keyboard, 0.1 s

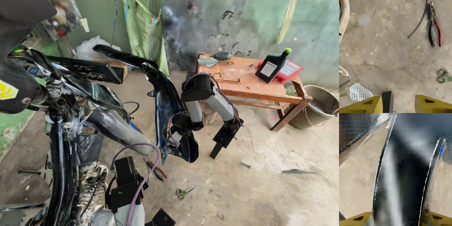R 15 899 466, -57 82 5, -72 -52 46, 35. L -149 679 133, -20 94 28, 80 -1 60, 24. Camera 1151, 0 81 58, 100 0 0

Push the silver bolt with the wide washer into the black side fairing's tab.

R> x35 L> d1 f14 w5 x1
